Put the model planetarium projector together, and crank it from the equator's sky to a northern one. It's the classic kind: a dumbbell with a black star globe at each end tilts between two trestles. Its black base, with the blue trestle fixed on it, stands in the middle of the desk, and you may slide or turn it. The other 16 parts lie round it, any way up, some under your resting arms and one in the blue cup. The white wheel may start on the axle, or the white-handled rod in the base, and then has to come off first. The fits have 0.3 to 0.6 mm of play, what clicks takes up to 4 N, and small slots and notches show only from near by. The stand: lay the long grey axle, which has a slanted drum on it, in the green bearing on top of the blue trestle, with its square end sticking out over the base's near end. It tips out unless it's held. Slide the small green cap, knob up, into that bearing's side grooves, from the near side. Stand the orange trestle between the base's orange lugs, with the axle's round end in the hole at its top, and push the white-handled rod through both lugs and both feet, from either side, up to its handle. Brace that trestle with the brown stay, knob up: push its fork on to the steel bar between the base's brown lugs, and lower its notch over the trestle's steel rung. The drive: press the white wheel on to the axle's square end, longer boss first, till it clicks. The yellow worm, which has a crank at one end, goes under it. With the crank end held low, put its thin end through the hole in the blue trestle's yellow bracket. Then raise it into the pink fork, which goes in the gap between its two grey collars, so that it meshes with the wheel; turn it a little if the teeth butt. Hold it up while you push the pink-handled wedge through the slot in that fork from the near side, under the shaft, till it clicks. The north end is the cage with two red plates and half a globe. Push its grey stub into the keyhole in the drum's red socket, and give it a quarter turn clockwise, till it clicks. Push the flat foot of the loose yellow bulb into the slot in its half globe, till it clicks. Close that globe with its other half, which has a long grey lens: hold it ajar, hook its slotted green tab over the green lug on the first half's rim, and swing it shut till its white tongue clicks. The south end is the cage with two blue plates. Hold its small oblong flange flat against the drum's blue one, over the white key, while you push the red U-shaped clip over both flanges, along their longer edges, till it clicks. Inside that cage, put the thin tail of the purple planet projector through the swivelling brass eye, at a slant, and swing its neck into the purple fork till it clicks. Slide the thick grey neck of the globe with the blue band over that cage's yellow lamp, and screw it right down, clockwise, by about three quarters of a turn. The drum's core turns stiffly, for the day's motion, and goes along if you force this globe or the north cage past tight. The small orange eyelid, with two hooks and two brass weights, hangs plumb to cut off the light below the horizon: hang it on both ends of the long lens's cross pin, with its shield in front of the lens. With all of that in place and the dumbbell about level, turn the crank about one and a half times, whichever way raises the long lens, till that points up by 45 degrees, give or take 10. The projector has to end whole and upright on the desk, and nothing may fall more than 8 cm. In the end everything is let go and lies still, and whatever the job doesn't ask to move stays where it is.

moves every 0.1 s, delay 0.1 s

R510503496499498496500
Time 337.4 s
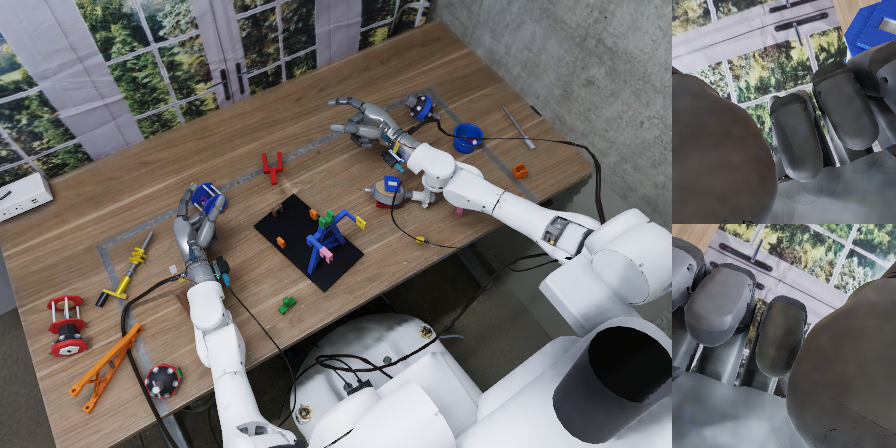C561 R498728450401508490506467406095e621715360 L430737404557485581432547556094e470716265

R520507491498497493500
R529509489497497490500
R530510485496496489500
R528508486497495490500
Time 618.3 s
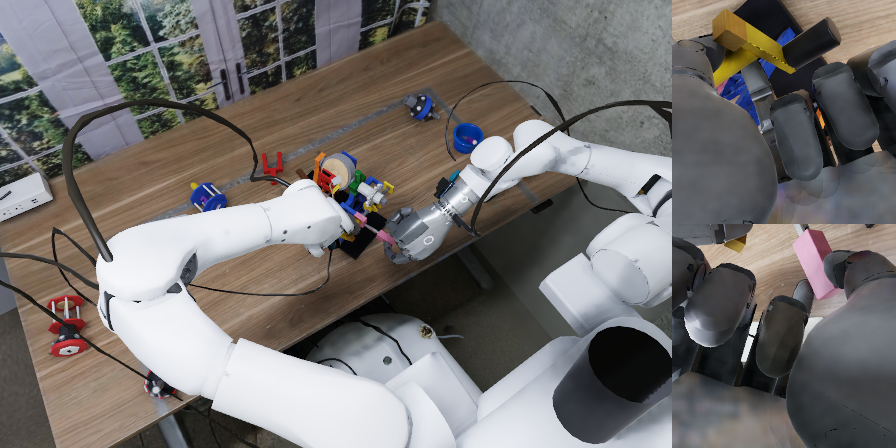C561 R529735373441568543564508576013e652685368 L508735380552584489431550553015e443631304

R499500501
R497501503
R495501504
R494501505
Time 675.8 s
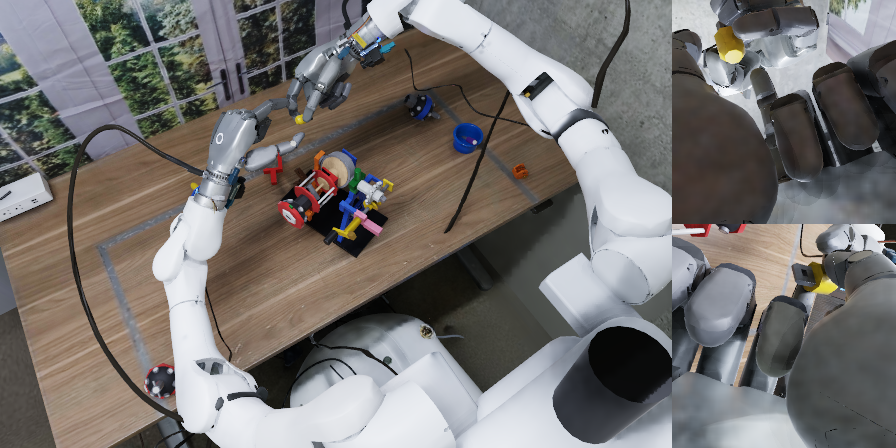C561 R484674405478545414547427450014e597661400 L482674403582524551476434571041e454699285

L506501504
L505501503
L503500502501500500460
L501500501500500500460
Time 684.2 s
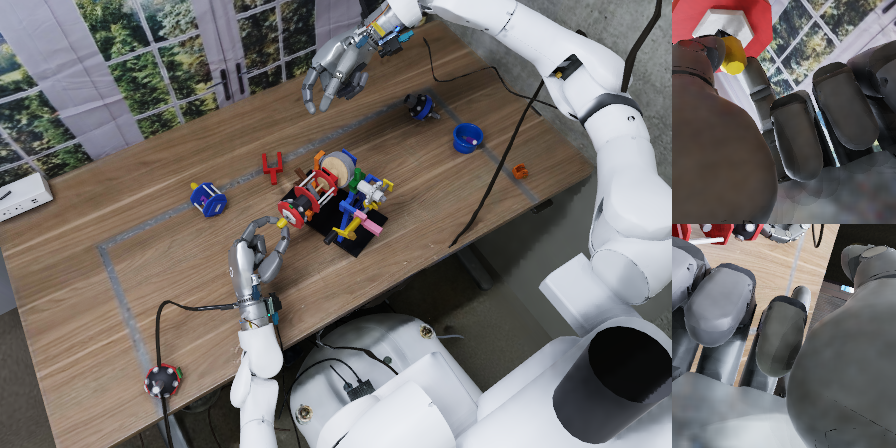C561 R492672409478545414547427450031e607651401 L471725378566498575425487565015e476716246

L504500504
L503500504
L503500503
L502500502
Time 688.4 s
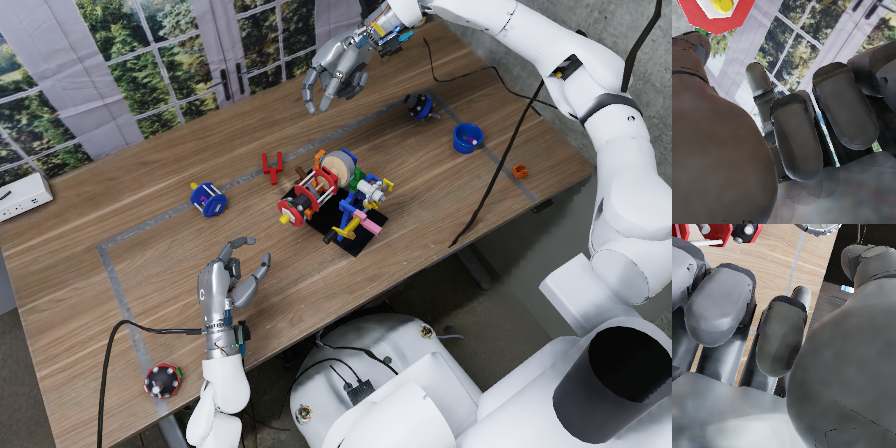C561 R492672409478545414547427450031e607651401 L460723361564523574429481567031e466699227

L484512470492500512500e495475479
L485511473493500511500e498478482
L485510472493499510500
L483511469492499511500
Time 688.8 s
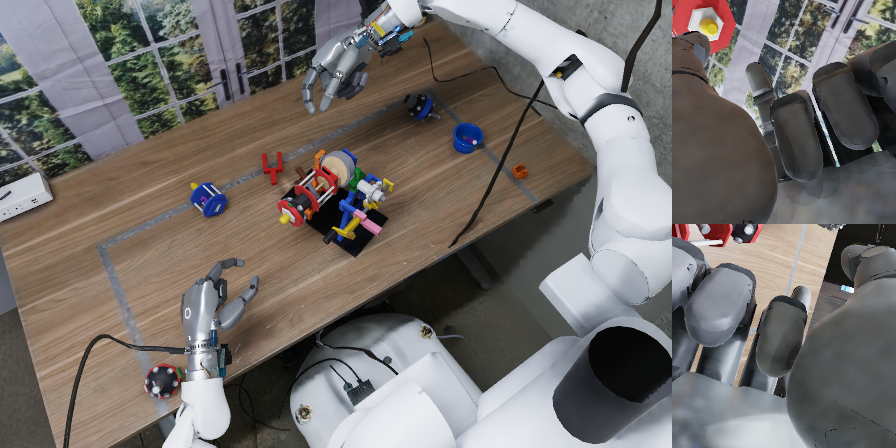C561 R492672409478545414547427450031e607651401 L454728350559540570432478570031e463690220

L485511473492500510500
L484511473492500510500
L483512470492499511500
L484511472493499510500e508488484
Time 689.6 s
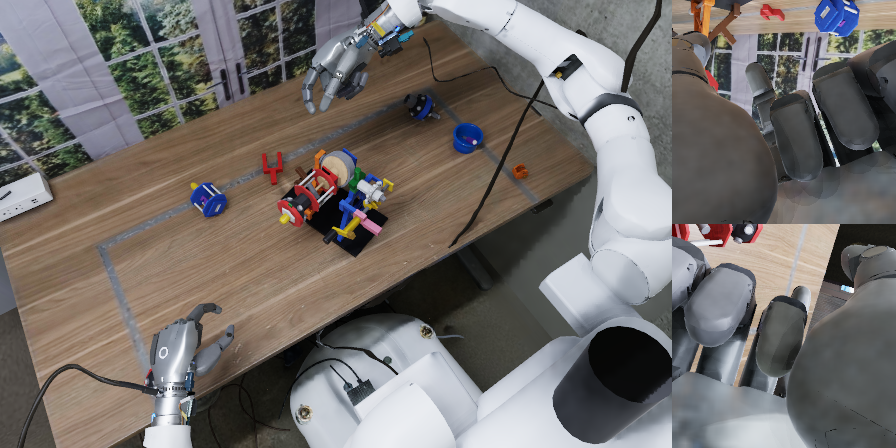C561 R492672409478545414547427450031e607651401 L443737329543569559439473575031e465675209

L482511470492499512505
L483509473493499510500
L483509473493499510500
L483510470492499511500
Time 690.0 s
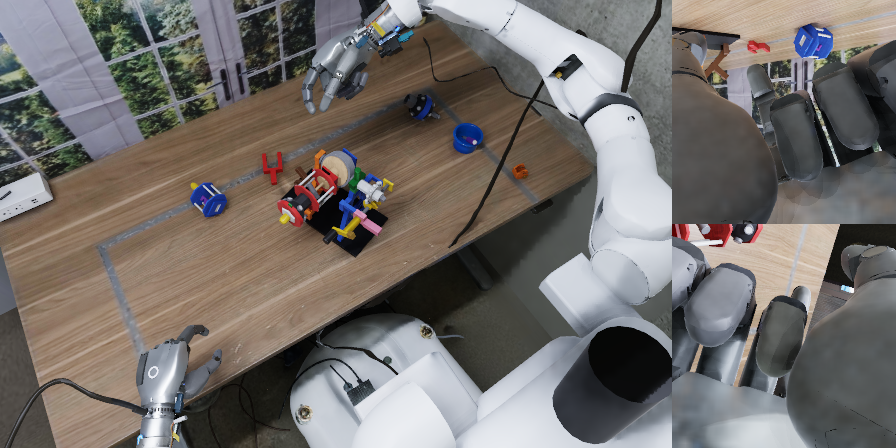C561 R492672409478545414547427450031e607651401 L437741318531580552443472577035e468672204

L483509472493499510500
L483508473493499510500e513498490
L482509471493499511500e514499489
L484507474494499510500
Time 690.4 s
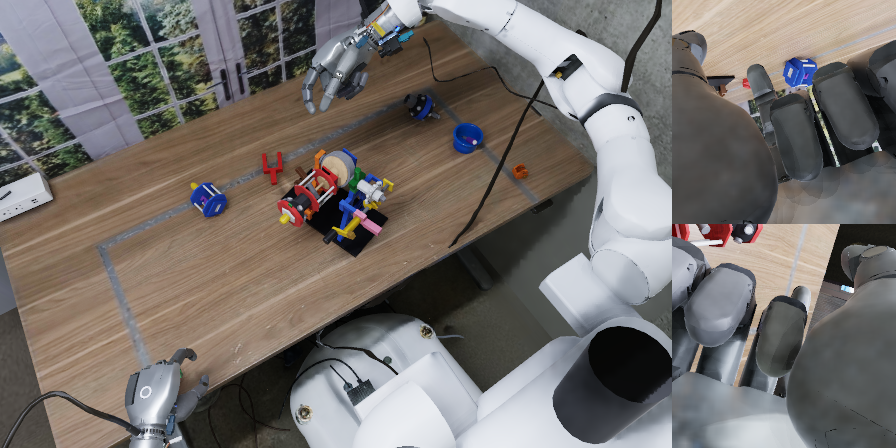C561 R492672409478545414547427450031e607651401 L429747305516590541448473581035e473670200

L485507475494499510500
L483508473493499511500
L485508474493499510500
L487505479495499508500
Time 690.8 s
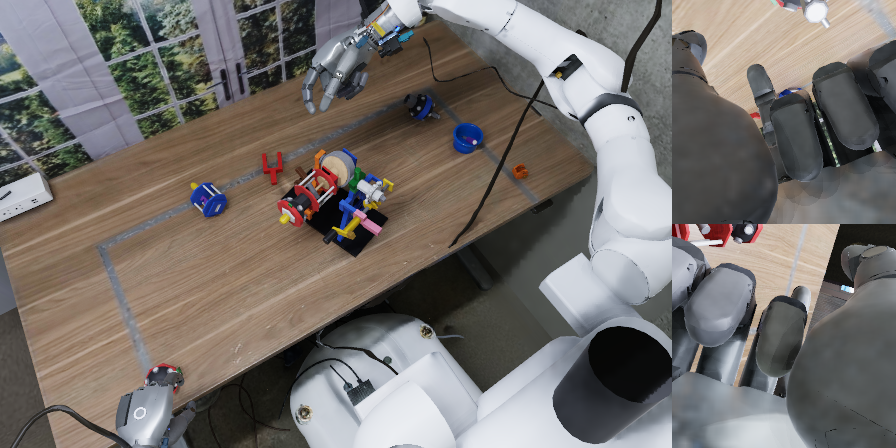C561 R492672409478545414547427450031e607651401 L424750296504594533451473583035e476669197

L489504482496500507500
L491504485496500506500
L492503488497499505500
L494502490498499504500
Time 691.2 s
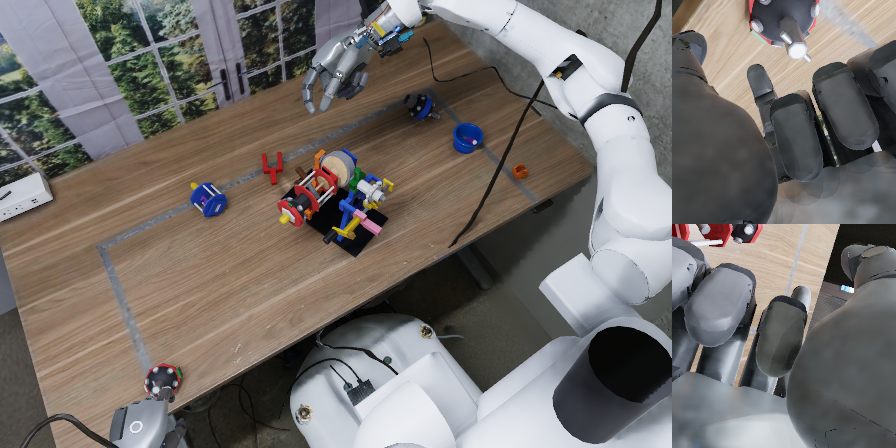C561 R492672409478545414547427450031e607651401 L420753289495596527453474584035e479667195

L495502492498500503500
L496502493
L495502494499500502500
L495502493498500503500
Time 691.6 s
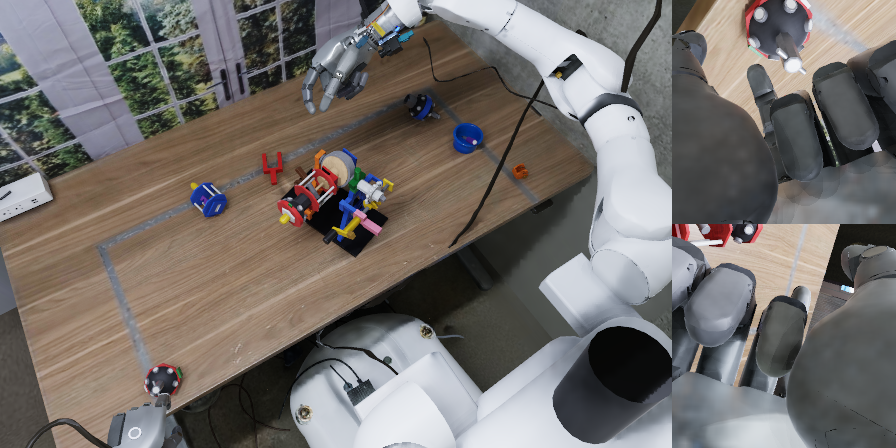C561 R492672409478545414547427450031e607651401 L419754286492596525454474585035e480667194

L495501493498499503500
L497500495
L499501497
hold
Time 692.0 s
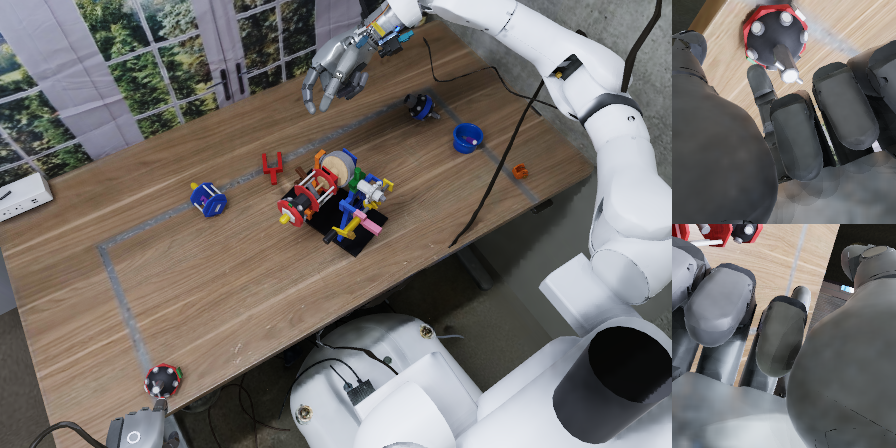C561 R492672409478545414547427450031e607651401 L418754284489597523454474585035e480667194

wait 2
L498499509502501501500
L497498518505502502500
L494500529509503504500
L491502532511503504500
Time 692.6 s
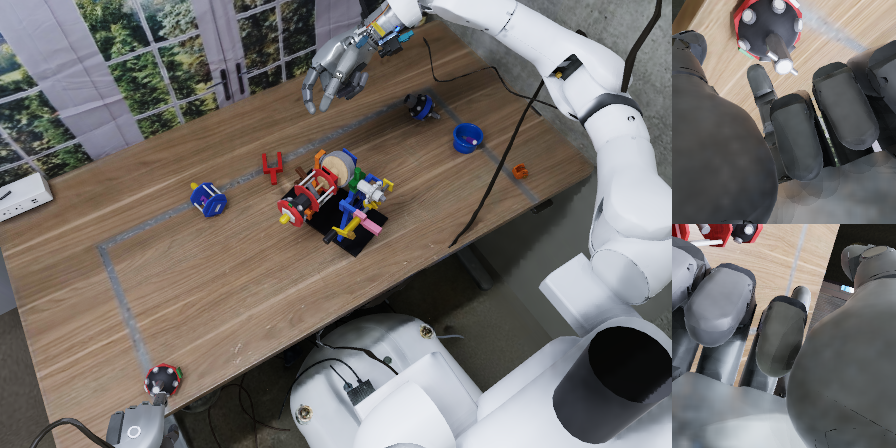C561 R492672409478545414547427450031e607651401 L416754290486594530457467584035e478669196

L494503524508502502500
L493506519508502502500
L491508517509502503500
L493508512505501502500
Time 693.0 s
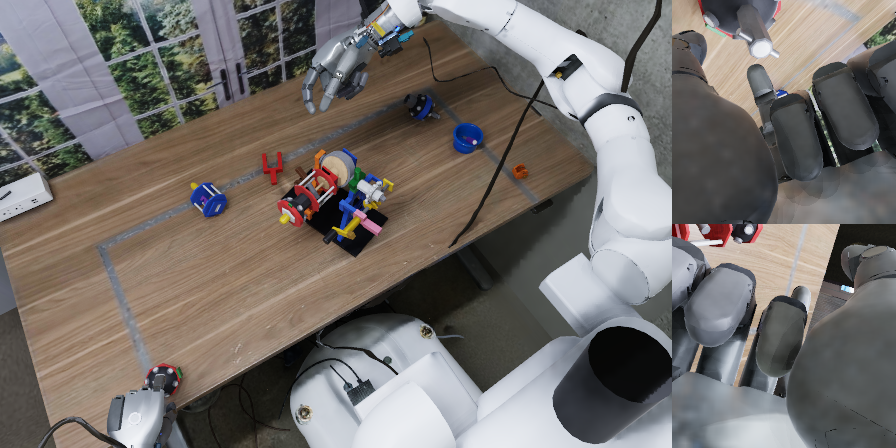C561 R492672409478545414547427450031e607651401 L414755298484590542461456581035e475675200

L494507509
L493506508502500500500e496514510
L495504506e499513507
L495504505
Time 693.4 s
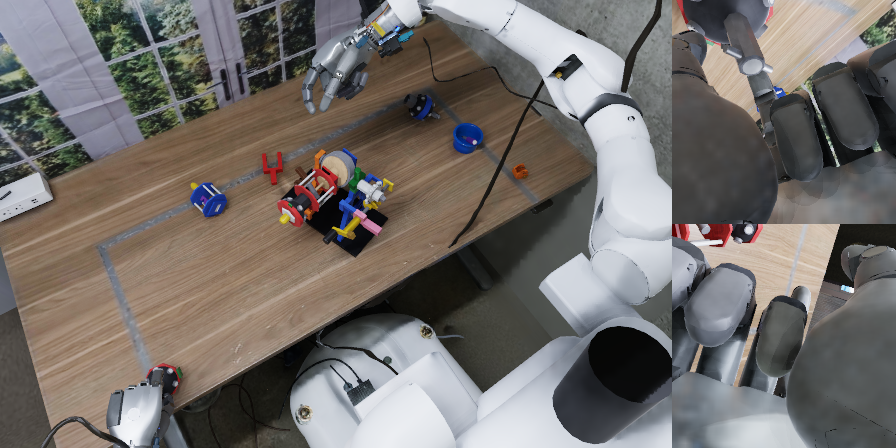C561 R492672409478545414547427450031e607651401 L411757301483588545462452579035e472680204

L495505504
L496506503
L496505503
L496505503
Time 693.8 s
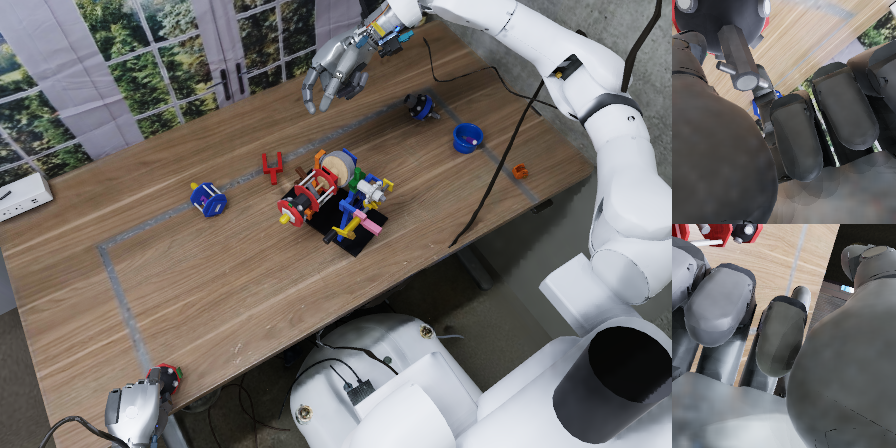C561 R492672409478545414547427450031e607651401 L409759303483588545462452579035e471683207

L496506503e499511507
L498505502e501511505
L497501502500500500464
L498499501500500500464
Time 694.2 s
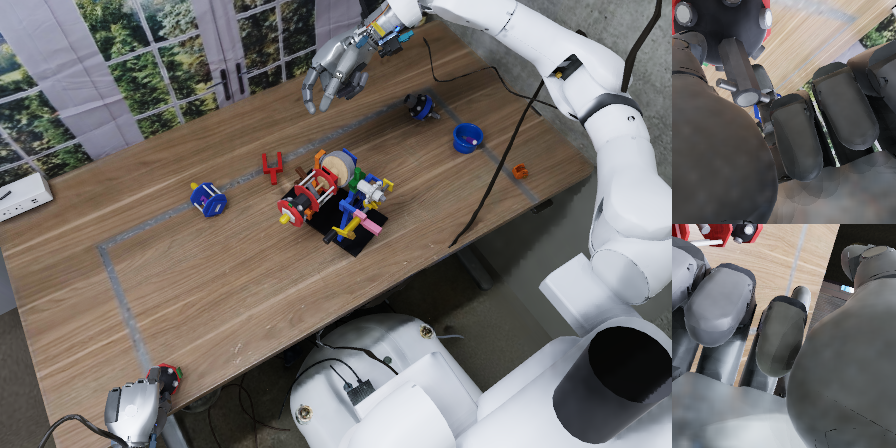C561 R492672409478545414547427450031e607651401 L409761304483588545462452579024e471685208

L500500500500500500489
L500500500500500500489
L500500499500500500489
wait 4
R497505495501499498500 L500494500
R494511490502498495500 L500487500
R490519482504497491500 L502475503501500499490
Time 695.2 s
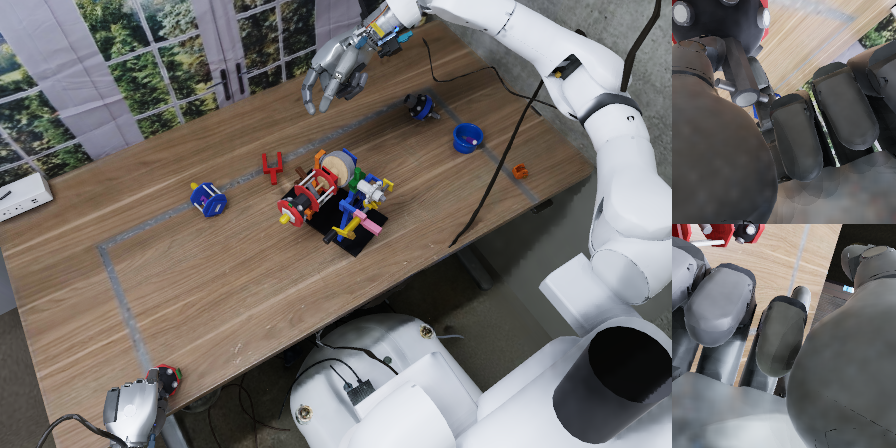C561 R491673409479546414546427449031e606651401 L408760303483588545462452579014e471684208

R488524477505497489500 L503469505
R488522478505497490500 L510470513502500495490
R490519481505497491500 L517474520502500492490
R491517485504498492500 L520479522502500492490
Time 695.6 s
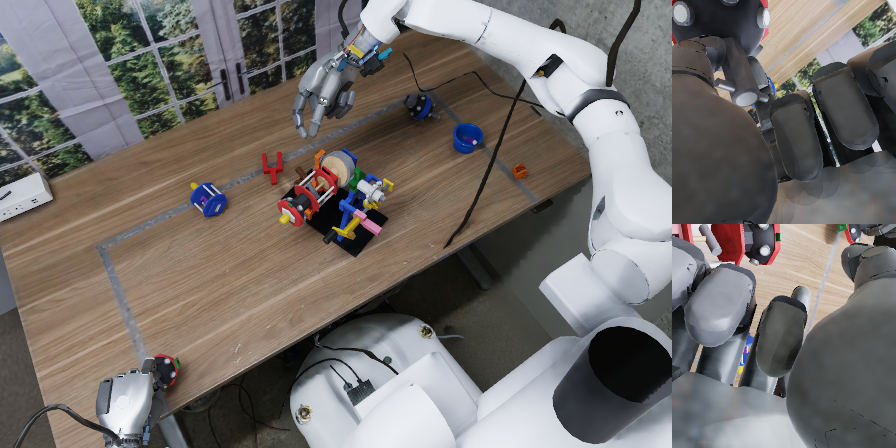C561 R486682400490555417537424446031e597648401 L412748308489588547458453578014e473681204

R491517484504498493500 L521481524503500491490
R491517485504498492500 L522483525504500490490
R492517484504498492500 L523484526504500490490
R492515485503498493500 L523485526503500490490
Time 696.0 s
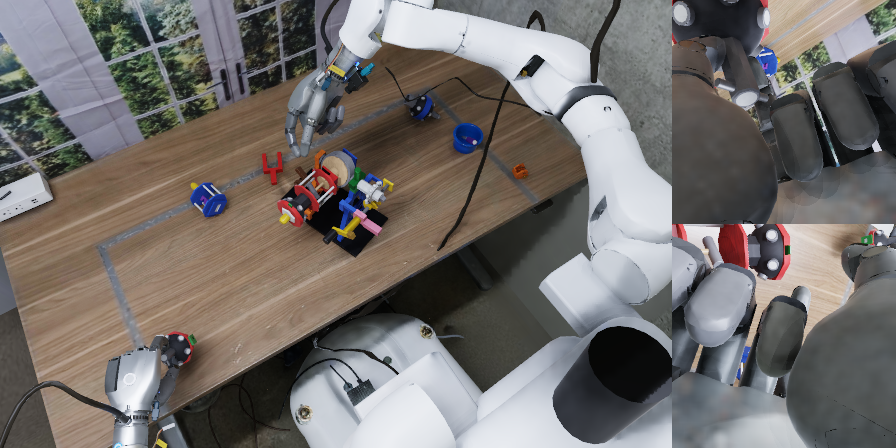C561 R483688395497559419531424443031e591646401 L419741316499586550451456575014e474681204

R493515488503499493500 L523484527503500490490
R493514489503499494500 L523484527503500490490e504509502
R495511491503499495500 L523485526504500490490e505510503
R496509493502499496500e490491497 L522483527504500490490
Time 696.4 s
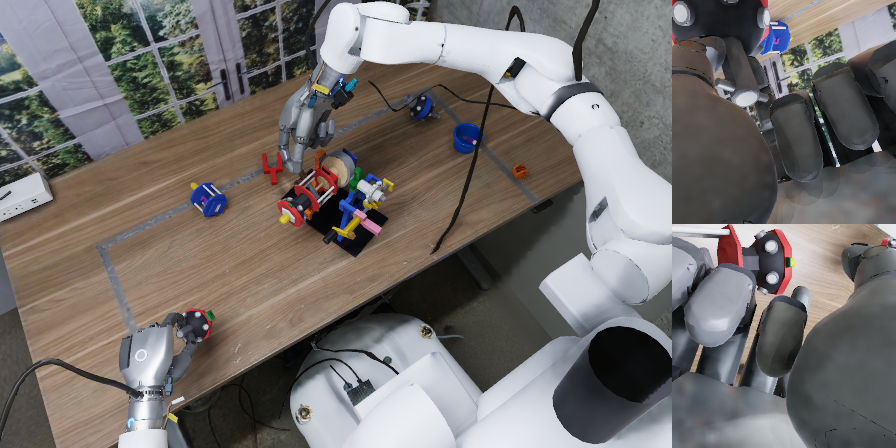C561 R480693390504562422526424441031e584644399 L427735326511584554445461573014e475683204

R497507495502499497500e491490497 L522484527503500490490
R498505497 L524484527503500490490
R499502498 L524484527504500490490
L524484527504500490490
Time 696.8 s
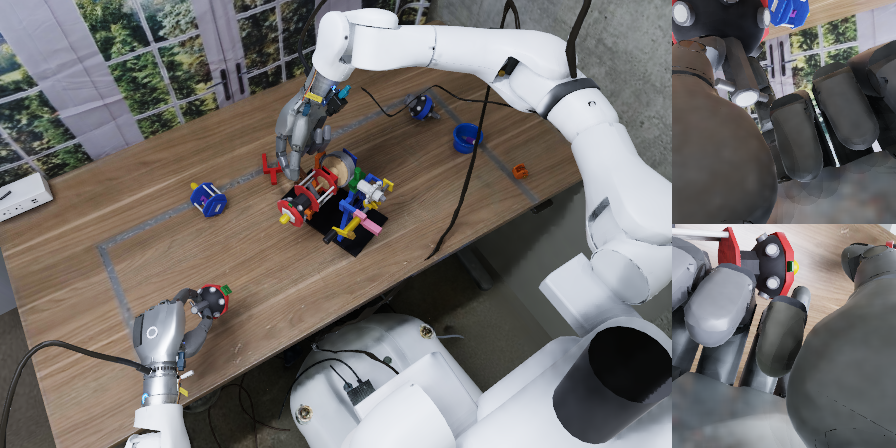C561 R479695388507564423524424439031e581642399 L435729336523578558438466571014e475685205

L524484527503500490490
L525483527503500490490
L524483527504500490490e503514508
L524484527504500490490e503516509
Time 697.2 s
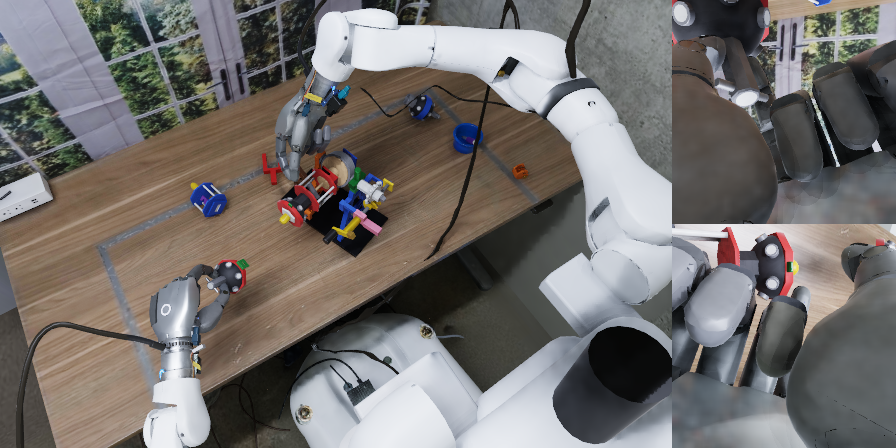C561 R479695388507564423524424439031e581642399 L445722348534571562432473568014e475688207

Re500493500 L524483527504500489490
Re500493500 L525482527504500490490
R501500502 L525483527504500490490
R501500502 L524483526504500490490
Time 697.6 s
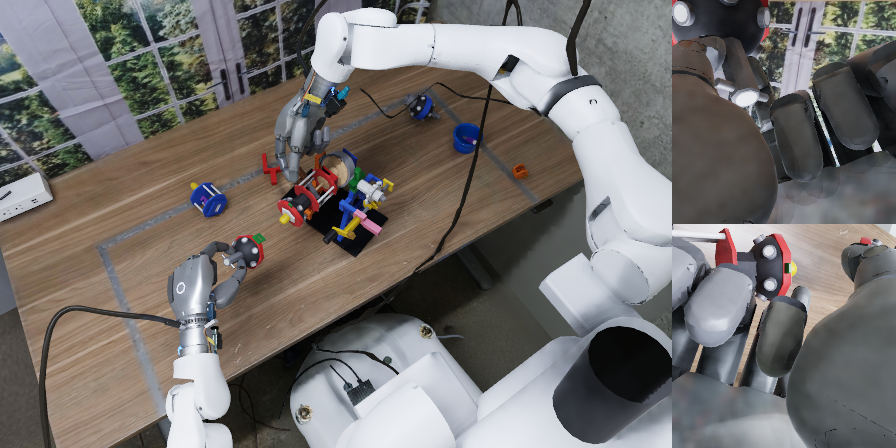C561 R479696388507564423524424439031e581640398 L452716356542563565428479566014e476693210

L521485523503501491490
L515489516502501494490
L513493514502500496490e503512509
L512495513502500495490e504512509
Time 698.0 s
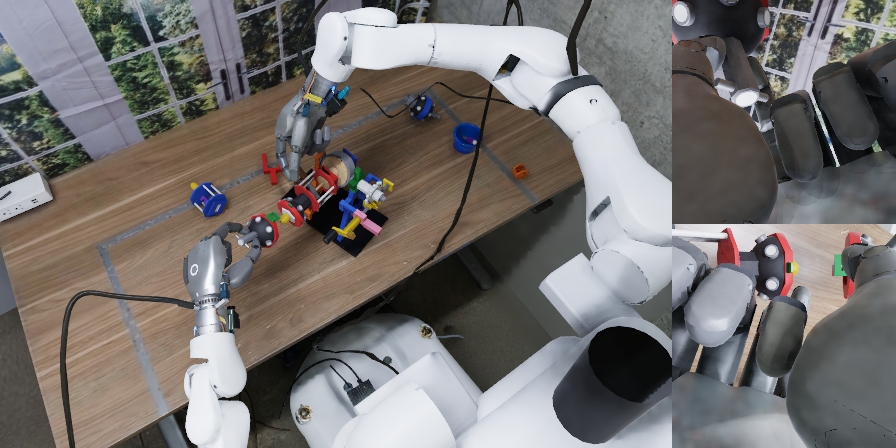C561 R479696388507564423524424439031e581640399 L459711364548556568426484565014e475697214

L513495512501501495490
L510496510501500497490
L507497507
L506500505
